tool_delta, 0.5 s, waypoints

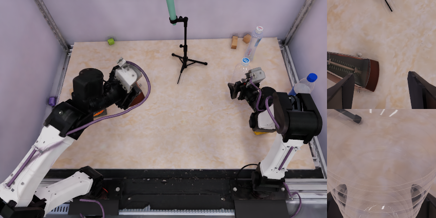R 282 858 601, -33 9 94, 94 0 33, 60. L -128 631 434, 60 39 70, 64 30 -71, 49. Camera 952, -4 87 48, 100 4 0

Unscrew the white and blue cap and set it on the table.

R561343456513510424459 L549569530460482557499
